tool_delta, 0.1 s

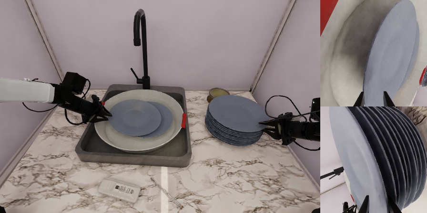R 408 448 426, -42 59 69, 23 81 -54, 22. L -219 479 501, 59 74 33, 68 -67 29, 24. Camera 563, 1 64 77, 100 -2 0

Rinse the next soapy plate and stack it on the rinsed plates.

R501494485480503494501 L496491514503497499501
